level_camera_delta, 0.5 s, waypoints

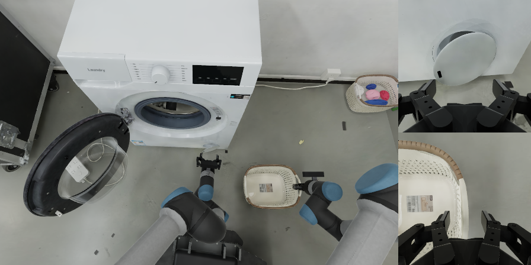R 546 1203 126, 0 98 18, 100 0 0, 49. L 62 1292 318, 10 53 84, 99 1 -13, 85. Camera 1374, 0 94 34, 100 0 0

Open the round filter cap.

R500500500500500500499 L497495495501501499501
